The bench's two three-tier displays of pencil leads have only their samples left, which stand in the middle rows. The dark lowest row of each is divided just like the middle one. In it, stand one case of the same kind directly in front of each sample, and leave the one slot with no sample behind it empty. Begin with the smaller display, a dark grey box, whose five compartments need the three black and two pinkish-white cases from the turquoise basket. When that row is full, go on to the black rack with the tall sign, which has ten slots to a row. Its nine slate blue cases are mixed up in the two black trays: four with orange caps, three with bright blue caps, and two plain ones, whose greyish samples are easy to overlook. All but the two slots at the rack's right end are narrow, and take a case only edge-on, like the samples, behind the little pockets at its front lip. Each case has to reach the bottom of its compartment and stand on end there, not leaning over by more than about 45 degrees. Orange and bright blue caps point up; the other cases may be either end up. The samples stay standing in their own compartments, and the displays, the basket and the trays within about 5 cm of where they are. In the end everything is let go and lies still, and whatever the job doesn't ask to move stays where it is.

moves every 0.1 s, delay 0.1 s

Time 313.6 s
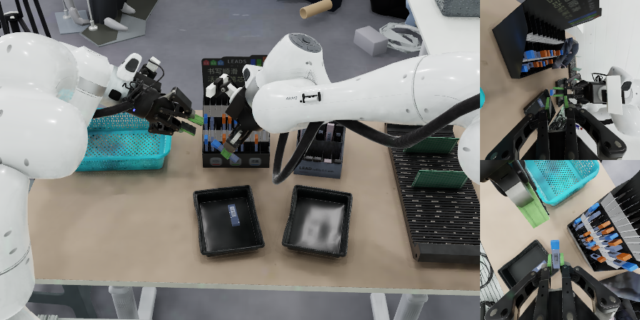C542 R495709496455589511542510590015e602622404 L479696501585552501552415492027e425609392

R499496505502493504490 L505504501
R499497506503491504490 L506504501
R501496507503490505490 L507505502
R500497505502492504490 L505504502
R498498501500496502490 L502502502
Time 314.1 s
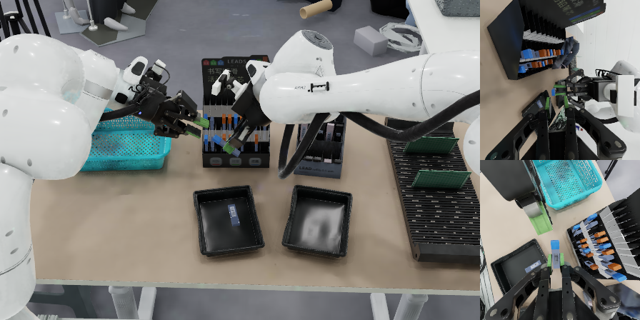C542 R495708499449586508528507596015e605623407 L482698501585552501552415492027e426609392

R498499500
R498498500
hold
hold
hold
hold
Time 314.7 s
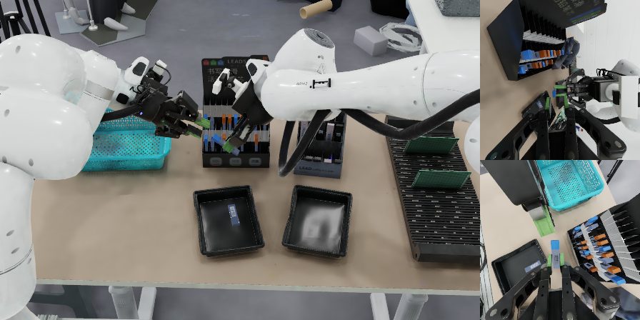C542 R495707499448585507526508596015e605624408 L482698501585552502552415492027e426609393

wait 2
L504505500
L508510500
L511513500
L511511500
L510507500
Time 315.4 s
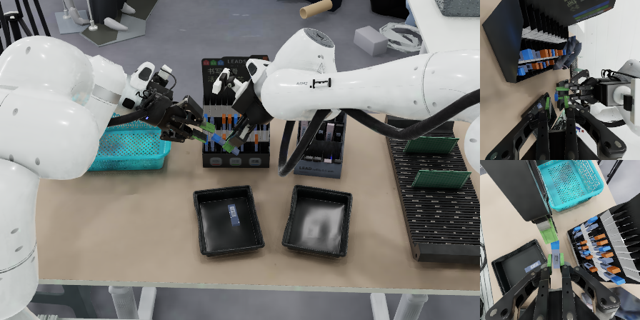C542 R495707499448585507526508596015e606624408 L485702501585552501552415492027e428610394

L509506500
L505504500500499500473
L502501500500499500473
L500500499500500500477
L501499498500500500486
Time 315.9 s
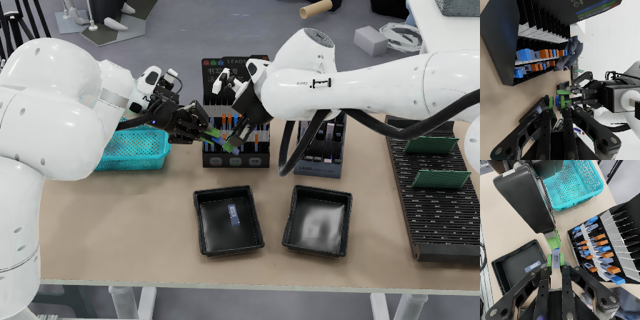C542 R495707499448585507526508596015e606624408 L488704502585552502552415493010e429611395

L501500498499500500494
L501500499499500500494
R500500500500500500515 L501499499500500500494
R500500500501500501515
R501499500500500501515
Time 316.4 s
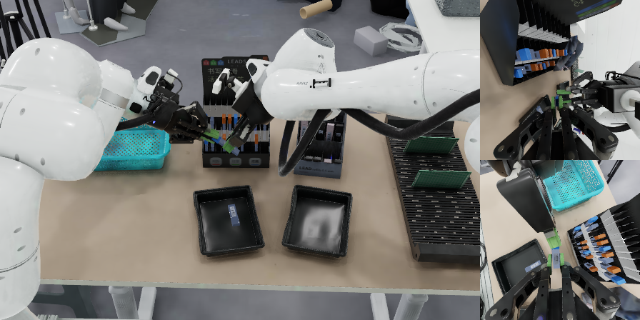C542 R495707499448585507526508596018e606624408 L488704502585552502552415493006e429611395

R502498499500500500507 L498500500
R508488498 L495501505502498508494
R514479497 L494501509504497516494
R527482496 L507496511505496517494
R535491496 L517495509504497514494
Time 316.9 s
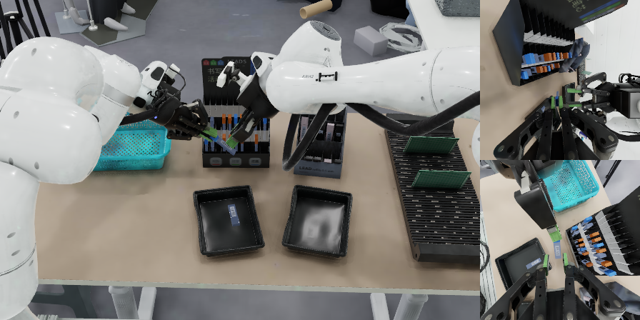C542 R499702499448585508526507596029e608621405 L487704504577563507563423491006e430610392

R531498497 L517499508503497512494
R530497497 L516497509502497512494
R531498496 L516497509503497512494
R536500497 L517496510503497512494
R536500497 L520497511503497513494
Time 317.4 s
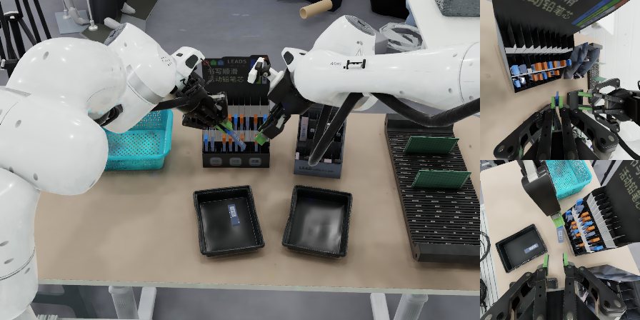C542 R516700499448585508526507596029e614615398 L496702508561578514579439491006e433609389

R534500496 L519497512503497515494
R528500496 L516496510503497512494
R528500497 L517496509504496513494
R530499497 L515497511504496516494
R524499498 L514496509503497512494
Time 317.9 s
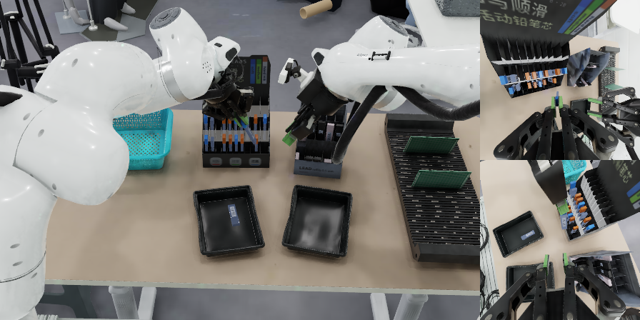C542 R532700498448585508526507596029e618611392 L505700512541589522591460492006e441612389

R521499497 L513497508503497511494
R521500497 L508498509504496514494
R532500498 L518494509505495519494
R530499497 L521496509505495519494
R523500497 L511500511504496516494
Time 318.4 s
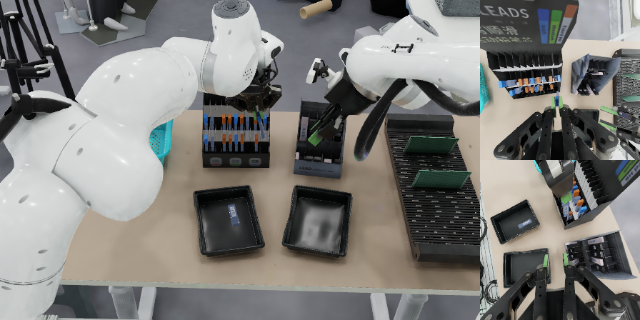C542 R546700498448585507526507596029e619609386 L514699516515594530599486496006e452617390

R523500497 L510502509503497512494
R521499498 L508507506501498506494e511512508
R517499498 L506509505e505507507
R510499498 L501506503
R509500498 L500502503
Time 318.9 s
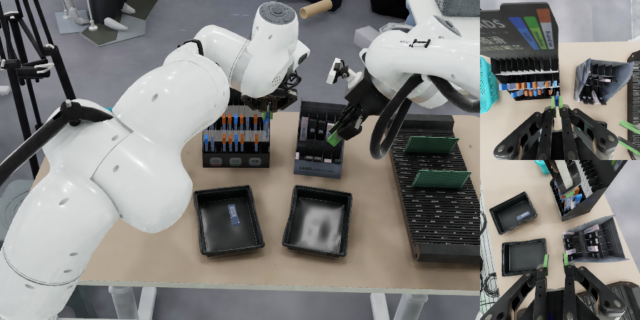C542 R556700498448585507526507596029e620607383 L518701519500594534600500500006e460624393

R509500499 L502501500
R510500499
R507499499
R506499498
R507499498
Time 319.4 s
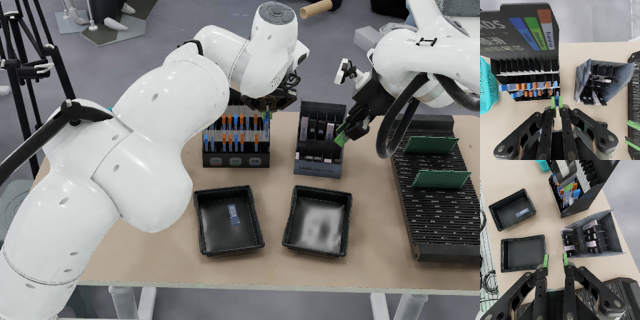C542 R559700498448585507526507596029e620607382 L518701519500594534600500500006e460624393

R508500498
R505499499
R502499499
hold
hold
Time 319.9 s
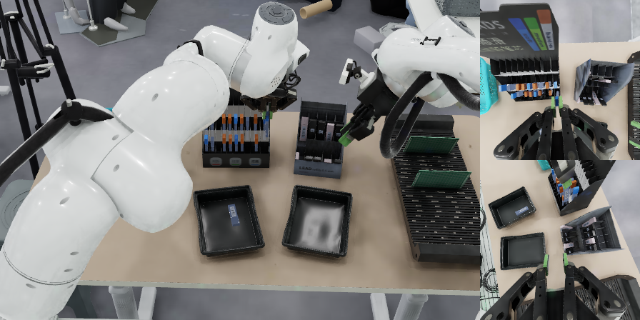C542 R562700497448585507526507596029e620607381 L518701519500594534600500500006e460624393

hold
hold
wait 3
L500505501
L500510501
L500517501
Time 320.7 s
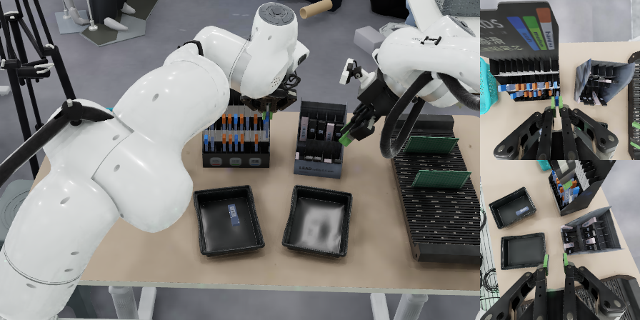C542 R562700497448585507526507596029e620606381 L518702520500594534600500500006e461625393

L500518500
L500519500
L500518500
L500518500
L499518499
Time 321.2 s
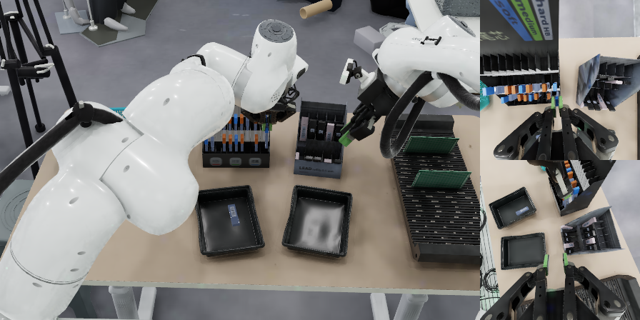C542 R562700497448585507526507596029e620606381 L518712520500594534600500500006e462627395

L499515499
L500512499
L500507500
L500504500
L500502500500500500514
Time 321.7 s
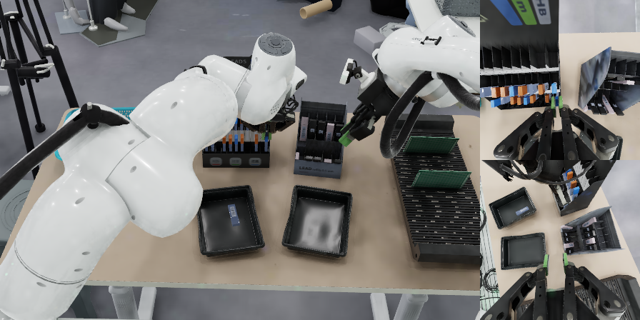C542 R562700497448585507526507596029e620606381 L518718520500594534600500500006e464628395

L500501499500500500511
L500501500500500500510
L500500500
L500490497
L500479494
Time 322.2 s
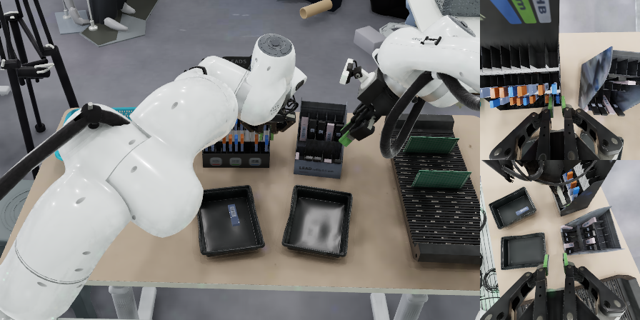C542 R562700497448585507526507596029e620606381 L518718520500594534600500500017e463628395

R492503496498505498500 L499468490499501497500
R484505493496511496500 L498465489498502493500
R485504494498508495500 L497478493498502494500
R481505492499507496500 L491485492498502493510
R477508490497508497500 L487487491498502492510
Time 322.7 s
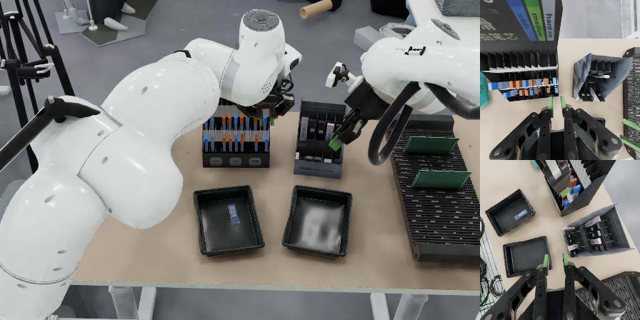C542 R556701495452587510536509593029e617606379 L518704516509594532600491498018e456621392

R468511487497509496500 L481481489497502490507
R467510487497509495500 L476487490497502491500
R472510489497509496500 L478498491497502491500
R469510488497509496500 L477504492498502491500
R479507493499506497500 L484501494499502494500
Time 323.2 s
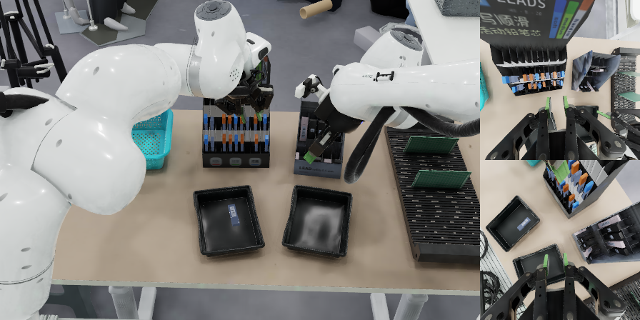C542 R543705488459590511549512586029e614606378 L509699513523593528597477496027e445613389

R480506493498506497500 L485499494498502493500
R477508492497508497500 L484501493497502491500
R470509489497508496500 L477501493497503491500
R469508490498510495500 L477499492498503490500
R473509491496512495500 L481499491497503488500
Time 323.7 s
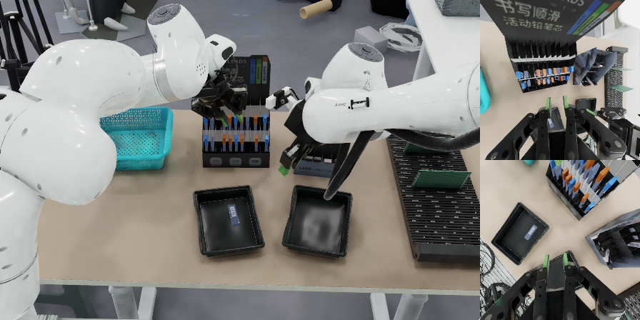C542 R528710482466593512562512577029e612607382 L498699510539589523592462493027e436609387

R477507493497508496500 L483502494498502491500
R478506493497509496500 L483500493497503491500
R478506493496512495500 L485499492497503488500
R470509488495513494500 L478501493496504485500
R472508491496513494500 L477500493496504485500
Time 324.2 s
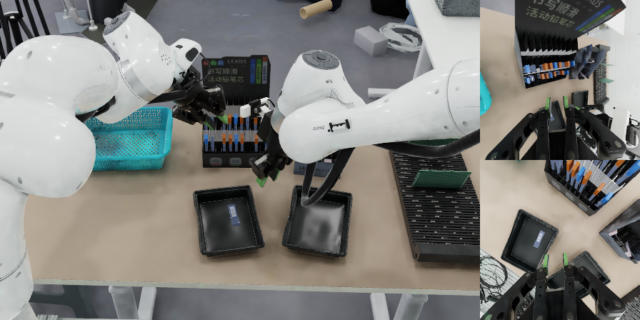C542 R515714476476597511577512563029e608610387 L488698507557581516582444492027e429607386

R479507495496513493500 L485498493496504486500
R478506493496513494500 L484500495496503486500
R481508495495514494500 L485501495496503486500
R485509497496513494500 L487501495496504487500
R491506499498508496500 L493500497498503492500
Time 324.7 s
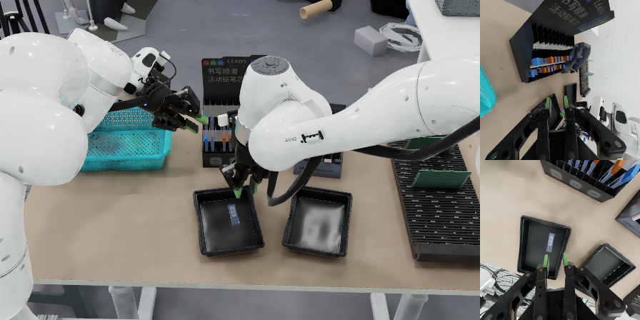C542 R504718471489599506591508542029e601616395 L479698505576564507565424492027e426608389

R492505500498507497500 L496499498498502493500
R495505499498508497500 L496499498498501492500
R492507499497507496500 L493500497498502492500
R494505501499505498500 L494501499498502495500
R497504501498506497500
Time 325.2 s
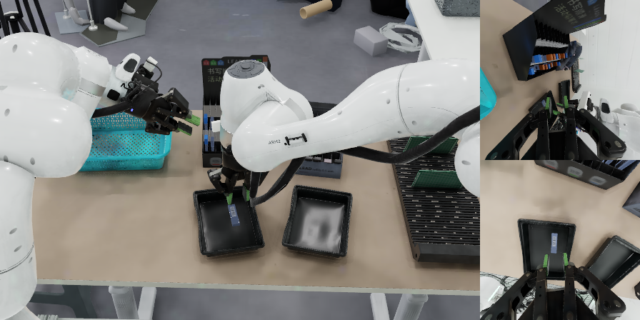C542 R501721469495600503595504530029e596620398 L476698504584554503554416492027e425609393

R497504500498507497500
R493506499498507497500
R494505501499506497500
R498503501499504498500
R498500502
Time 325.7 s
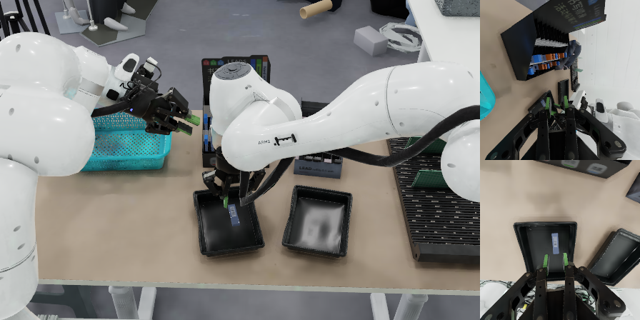C542 R499723468500600500598500519029e593623401 L476698504585553501553415493027e426610394

R500500502
hold
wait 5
R499509501
R499518500
R500524500
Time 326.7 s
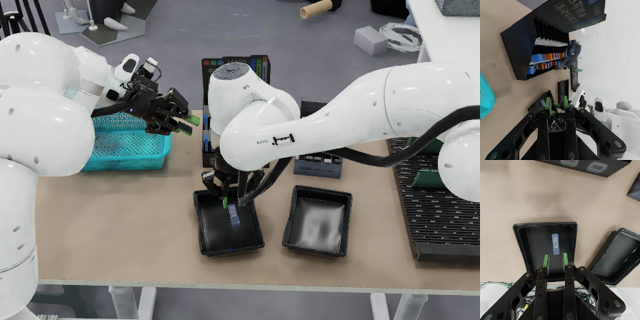C542 R499725469500600499598500518029e592624402 L476698503585553501553415493027e426610394

R501523500
R501516501
R500514500
R500509501
R500505500
